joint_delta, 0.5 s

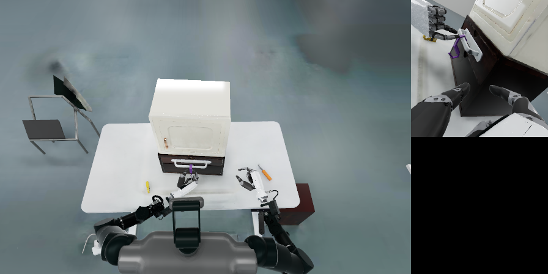R joints -2 -31 62 84 -74 -21 36, 400 -215 182, 45 88 -17, 81 -32 50, 25, tips 10 114 203, 7 167 210, -5 121 139, -23 127 137, -41 133 146. L joints -25 17 -26 -87 -114 -9 22, 420 28 161, 100 -2 4, -2 -100 -3, 28, tips 4 109 199, 6 166 204, 14 120 137, 31 123 129, 49 129 136. Camera -140 -47 1267, 57 0 -82, 2 -100 1

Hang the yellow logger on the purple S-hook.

R500500500500500500500505t500500500i500500500m500500500 L537509430435471569442506t500501500i500499500
